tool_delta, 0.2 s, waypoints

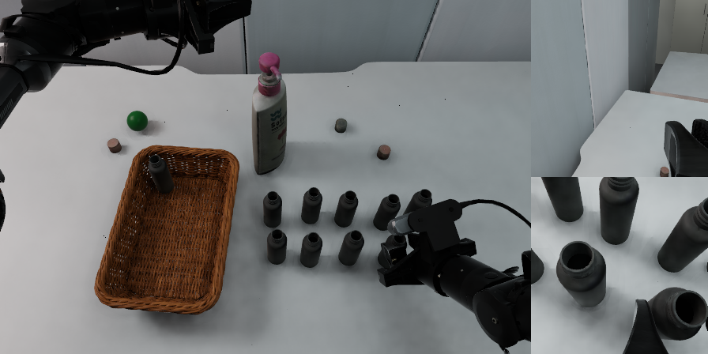R 206 618 276, -24 72 65, 94 1 34, 41. L -35 333 483, 90 16 40, 41 0 -91, 9. Camera 696, -1 84 55, 100 1 0

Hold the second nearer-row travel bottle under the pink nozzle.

R492500514500502499500 L500499500500501500499
